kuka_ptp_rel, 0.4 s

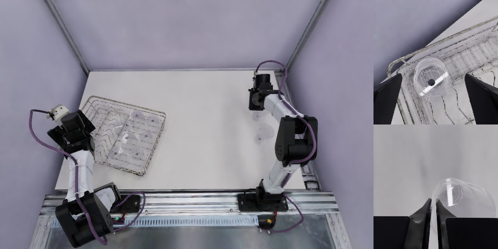R joints 0 102 72 -26 7 4, 426 -319 96, 57 -11 -81, -12 -99 6, 7. L joints 23 56 35 -9 -24 -11, 260 479 170, 58 68 -45, 75 -66 -3, 89. Camera -177 5 960, 51 0 -86, -1 -100 -1

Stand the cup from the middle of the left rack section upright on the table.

R: PTP_REL {A1 0.04, A2 2.43, A3 0.05, A4 0.04, A5 0.15, A6 -0.04}
R: GRIP(0.0)
L: PTP_REL {A1 0.51, A2 9.76, A3 0.17, A4 -0.02, A5 -0.04, A6 0.08}
L: GRIP(89.8)
